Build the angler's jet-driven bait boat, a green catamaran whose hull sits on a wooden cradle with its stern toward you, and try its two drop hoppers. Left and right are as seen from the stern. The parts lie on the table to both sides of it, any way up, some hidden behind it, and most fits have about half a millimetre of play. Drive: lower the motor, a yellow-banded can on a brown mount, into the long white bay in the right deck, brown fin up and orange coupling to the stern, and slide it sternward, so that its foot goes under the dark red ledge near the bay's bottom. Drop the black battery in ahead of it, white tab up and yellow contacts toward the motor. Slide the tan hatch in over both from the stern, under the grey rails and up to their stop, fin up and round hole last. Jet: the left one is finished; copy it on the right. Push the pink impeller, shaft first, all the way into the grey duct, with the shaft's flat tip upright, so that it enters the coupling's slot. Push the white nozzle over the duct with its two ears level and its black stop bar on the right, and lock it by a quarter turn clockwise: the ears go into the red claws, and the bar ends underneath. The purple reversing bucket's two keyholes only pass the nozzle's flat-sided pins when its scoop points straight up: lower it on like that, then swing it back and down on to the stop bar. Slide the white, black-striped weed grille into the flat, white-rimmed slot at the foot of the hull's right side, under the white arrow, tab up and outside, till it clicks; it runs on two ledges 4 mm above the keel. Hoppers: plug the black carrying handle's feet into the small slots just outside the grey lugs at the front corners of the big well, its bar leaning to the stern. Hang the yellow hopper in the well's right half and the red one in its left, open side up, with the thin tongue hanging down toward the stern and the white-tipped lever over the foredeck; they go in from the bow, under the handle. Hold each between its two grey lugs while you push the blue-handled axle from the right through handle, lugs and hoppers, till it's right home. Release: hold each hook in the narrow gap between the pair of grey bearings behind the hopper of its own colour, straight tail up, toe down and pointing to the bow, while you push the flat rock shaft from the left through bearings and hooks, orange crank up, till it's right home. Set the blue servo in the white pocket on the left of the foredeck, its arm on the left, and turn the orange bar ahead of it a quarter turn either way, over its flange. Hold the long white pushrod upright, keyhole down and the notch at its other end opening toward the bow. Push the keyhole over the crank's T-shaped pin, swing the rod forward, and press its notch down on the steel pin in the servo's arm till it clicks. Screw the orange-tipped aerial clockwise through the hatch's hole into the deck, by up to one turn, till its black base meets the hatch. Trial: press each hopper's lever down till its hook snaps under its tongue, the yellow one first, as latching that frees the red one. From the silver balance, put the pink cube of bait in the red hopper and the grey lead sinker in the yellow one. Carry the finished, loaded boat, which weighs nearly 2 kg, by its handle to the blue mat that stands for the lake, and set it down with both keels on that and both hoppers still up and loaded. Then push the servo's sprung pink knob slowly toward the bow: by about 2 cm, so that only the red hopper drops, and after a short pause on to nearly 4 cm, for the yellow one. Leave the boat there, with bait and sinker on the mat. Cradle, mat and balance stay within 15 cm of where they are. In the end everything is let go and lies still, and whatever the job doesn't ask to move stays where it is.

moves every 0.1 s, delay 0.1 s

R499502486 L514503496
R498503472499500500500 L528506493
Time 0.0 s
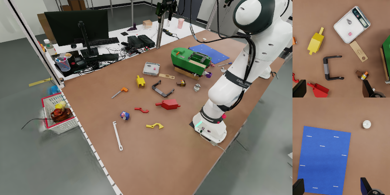C547 R715573646495599511575496567089e796523550 L532568474499600504577498563089e599522376

R497504458 L542509489499499500500
R499503462499500499500 L538506491
R502502458 L541506489
R504503456499501499500 L542507487501497501500
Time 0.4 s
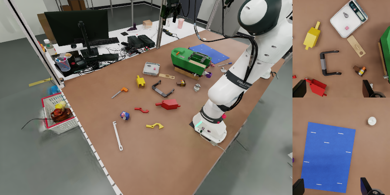C547 R713574638495599510574497568089e798522547 L541570472501600502578498563089e603521372

R505505452 L546509485501497501500
R505504461 L537507488501497501500
R506504459499501499500 L539507488502498501500
R505505457 L541508488502497501500
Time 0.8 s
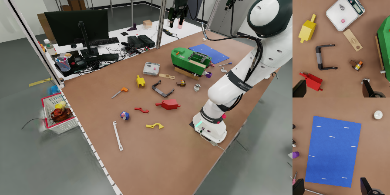C547 R712575627496600509574497568089e801521542 L552572469500600501577499563089e608521366

R505506452498501499500 L547510487502497501500
R505505461 L538508490502497501500
R505504459 L539508489502498500500
R505504456 L541509488502497500500
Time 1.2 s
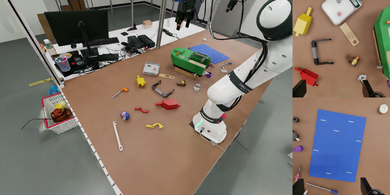C547 R711576617497600508573497568089e805520537 L563575467500600500577500564089e612520360

R504505450497501500500 L546510488502497500500
R504504458 L537508490502497500500
R504504457 L539508490502498501500
R504505456 L541508489502497500500
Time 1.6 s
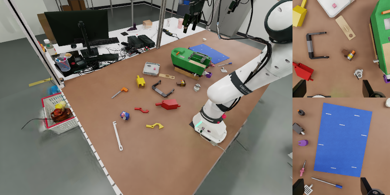C547 R710577606497600507573497568089e808520533 L574577464500600499576500565089e616521354

R504506451497501499500 L547510488501497500500
R505504460 L537507491502497500500
R505504459 L538508490502497501500
R504504457 L540508490502497500500
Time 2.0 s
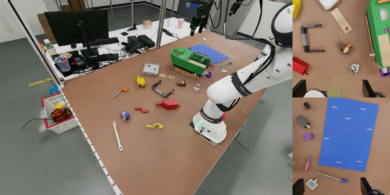C547 R709579595498600505573498569089e812520530 L585580461500600499576501565089e620522349

R504505451497502500500 L546510488502497500500
R505504460 L536507491502498500500
R505504458 L523504494502498501500
R505504457498501499500 L511502497502498500500
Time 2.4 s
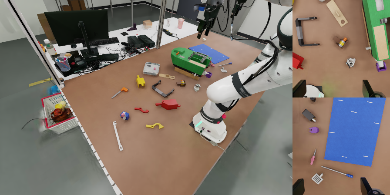C547 R708580583498600504573498569089e814521527 L596582458500600498575501566089e622523345

R504505454497501499500 L505501500502498500500
R505504462 L504501501502498500500
R506504466 L504500502502498499500
R506503471 L504500501
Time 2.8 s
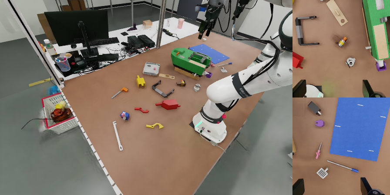C547 R708581573499600502572499569089e817521524 L597582458499600499575501566089e623523343

R506503472 L503499500
R506502475 L502499499
R506502478498502499500
R506502481
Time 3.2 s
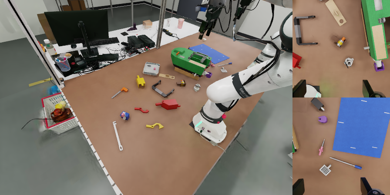C547 R708582566499600502572499569089e818521523 L598582458500600500574500567089e623524343

R506502483
R505501483
R506501483
R506501483
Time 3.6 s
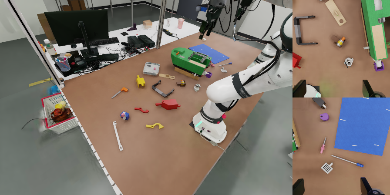C547 R707582563500600501573499569089e819522523 L598582458500600500574500567089e624524342

R506500487
R507500490
R507500492
R507500493
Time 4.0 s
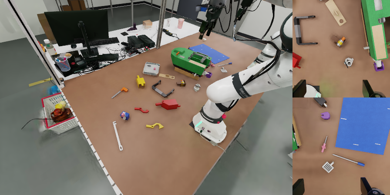C547 R707582561500600501572499569089e819522522 L598582458500600500574500567089e623524342

R507500493
R506500493
R506500494
R504500496
R502500497
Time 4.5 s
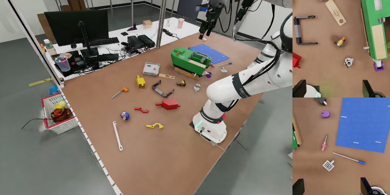C547 R709582560500600500573500568089e820522522 L598582458500600500574500567089e623524342

hold
hold
hold
hold
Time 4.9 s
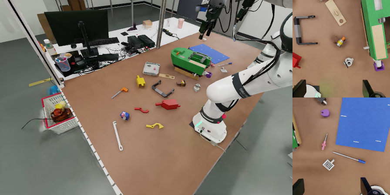C547 R709582559500600500574500568089e821522521 L598582458500600500574500567089e623524342

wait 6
R492513506500497502464 L495514501500497499460
R485525511500495504464 L490528502500494497460
R479535515500493505466 L487539501500492496460
R477542517500491506477 L484547500500489494467
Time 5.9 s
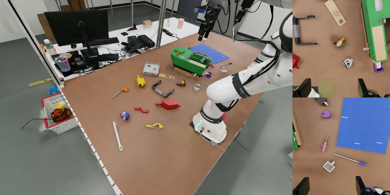C547 R707586560499600501573501569071e820522521 L597586458502600500573499569072e623524343

R476543518500490508487 L482549499500488494477
R477541518500490508500 L481546498500488494487
R478540519501489509500 L481546498499487494500
R478540518501488509500 L481545498499487493500
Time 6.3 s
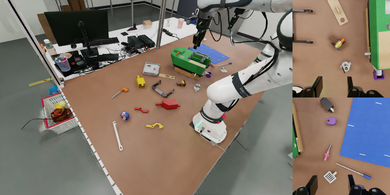C547 R700598565493600500567505574053e817521524 L592600459508600500565494576043e621523345

R478539518501488509500 L482544498499487493500
R478540518502488510500 L481545498499486493500
R477540518502488510500 L480545499498486493500
R478539518502488510500 L481544499498486493500
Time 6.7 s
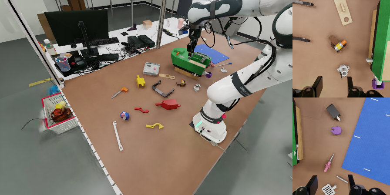C547 R694610570485599500559509580053e813521527 L587613459516599501555490583043e619522350

R478539518503488510500 L481544499497486492500
R478540519503487510500 L481545499497485492500
R478539518504487510500 L481544500497485492500
R477539518504487510500 L482544500496485492500
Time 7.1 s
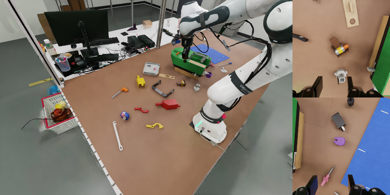C547 R688622574476597500550512586053e807520531 L581626459524597502542488590043e614521357

R477540518505487511500 L483544500496485492500
R477539518505487511500 L483543500496486492500
R477539519506487511500 L484543500495486491500
R476540520506487510500 L485543500495486491500
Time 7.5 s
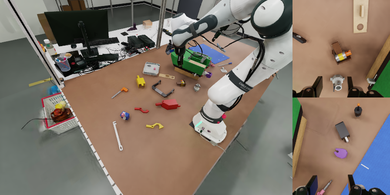C547 R681634579466594500539515591053e799521536 L576639459533594502527488595043e608521366

R477539520507487510500 L486542501495486491500
R479534518507488509500 L488543503494486491500
R481529517507489508500 L489544504494485490500
R483521514506491506500 L491538505494487491500
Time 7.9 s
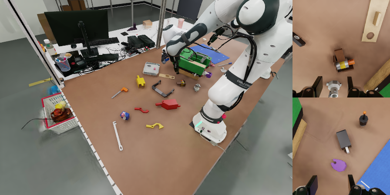C547 R676646583458591499528514595053e790523541 L573652459541591503512491599043e601522376

R481518513506492507500 L496539506494487491500
R480517513506492507500 L501541506493486490500
R482516512506492506500 L503536506494488491500
R481520515507492507500 L501524505495492494500
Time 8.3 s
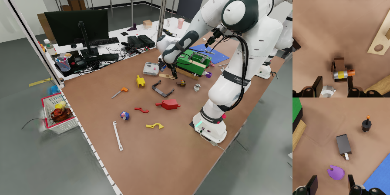C547 R673651584453588499522513597053e784525544 L573663459548587504500496600043e594525384

R479523518508491508500 L499512504497496497500
R477526519509491508500 L497501505
R476529520509491508500 L497496504
R481521518507493506500 L498495503
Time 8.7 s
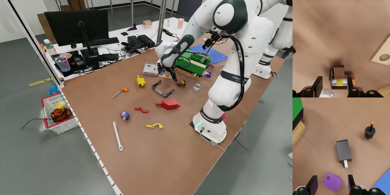C547 R668658586446584499514510599053e776529549 L574670460552585503494501600043e590529391

R481520517507493505500 L499495501
R481517516507494505500 L500496500
R481515514507494505500 L501496499
R485511512506495504500 L502497499
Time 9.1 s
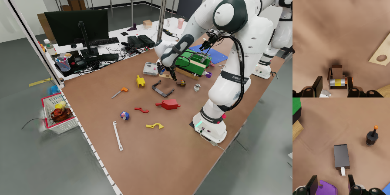C547 R664665588442581499508507599053e770534556 L573670460552585503493500600043e589529391

R487510512506496503500 L503497499
R490509512506496503500 L503497500
R491508511506496503500 L503497500
R492508511506496502500 L502497500
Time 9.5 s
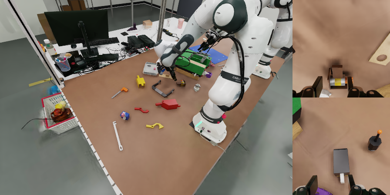C547 R661668588438579498504505600053e767537560 L573669460553585503493500600043e589529390

R492508512506497502500 L501498499
R492508512506497502500
R493507512505497502500
R495505510505497501500
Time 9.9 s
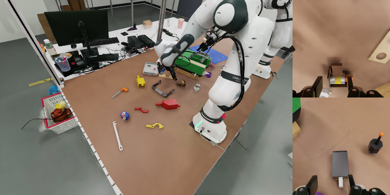C547 R659670589437577499503503600053e765539562 L573669460553585503493500600043e590528390

R496503508504497501500
R497501507503498501500
R497500506503498500500
R498500506503498500500
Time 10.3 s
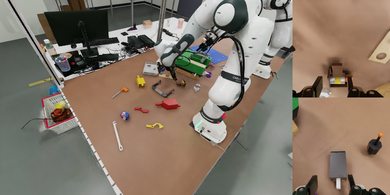C547 R658671590436577500502502600053e764540562 L573669460553585503493500600043e589528390

R498500505503498500500
R499501503
R500501502
hold
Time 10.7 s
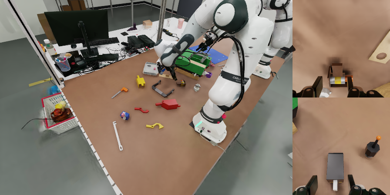C547 R658671591436577501500499600053e763541562 L573669460553585503493500600043e589528390

hold
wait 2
R494510500 L506511501
R487520500 L512521501501499500500
R482527501 L517529502
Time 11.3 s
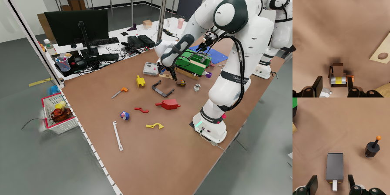C547 R657672591436577501500499600053e762542562 L574669460553585503493501600043e589528390

R480530501 L516533504
R481527502 L513532505
R483522503 L510529506
R485516503 L507525506
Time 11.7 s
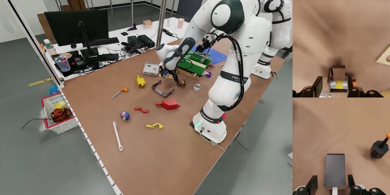C547 R653680591436577501500499600053e756547563 L580676459554584503491502600043e589530393

R487512502 L504521506
R490509502 L503518505502501502500
R491508501 L502517505502501502500
R492507501 L503517505502501502500
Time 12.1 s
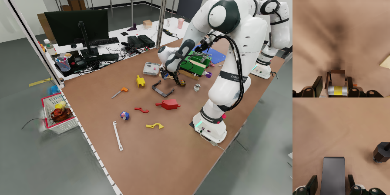C547 R649684591436577501500499600053e753551564 L582680460554584503491502600043e588531395

R492507501 L503517505502501502500
R493507501 L503516505502502502500
R496505501 L501514504503502501500
R498504501 L499512504503502501500
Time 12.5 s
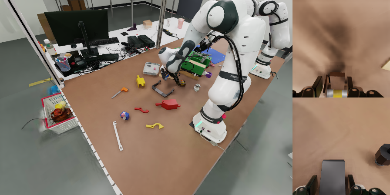C547 R647685592436577501500499600053e751553564 L583682460553584503491502600043e588532397

R499502501 L498510504503501501500
L497509504502501502500
L497509504502501502500
L497509504502501502500
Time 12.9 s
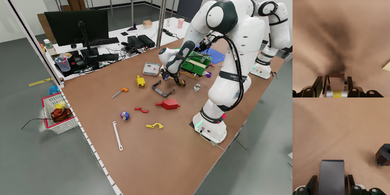C547 R647686592436577501500499600053e751554564 L584683460554584504491502600043e588532397

L499508503
L500506502
L500503501
hold
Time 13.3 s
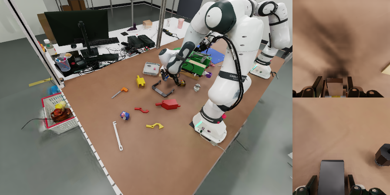C547 R647686592436577501500499600053e751554564 L583685461552585504491500600043e587533398

L499499501
L498498501
L499498501
L499498501
L499498501
L499498501
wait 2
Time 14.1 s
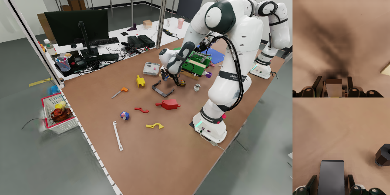C547 R647686592436577501500499600053e751554564 L583685461552585505492500600043e587533399

hold
hold
hold
R500500499499501500460 L501499499500500499460
R500500499499501500460 L501499499500500499460
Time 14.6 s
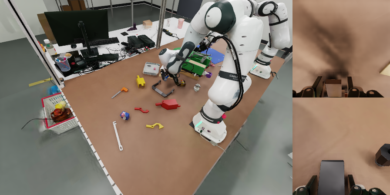C547 R647686592436577501500499600052e751554564 L583685461552585505491500600042e587533399

R500486499499501500460 L501485499500500499460
R501472500499501500460 L501472499500500499469
R502467499498501498464 L501459499500500499475
R505464498497501496464 L500451498499500500475
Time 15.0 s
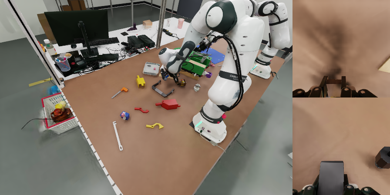C547 R646684592436577500501500600036e751553564 L583682462553585505492499600025e588532397

R509466496496501495464 L500448495498500501475
R512469494495502495490 L501448493
R516474491494502493490 L501463491497500501490
R516477488492502492490 L501479490497500501490
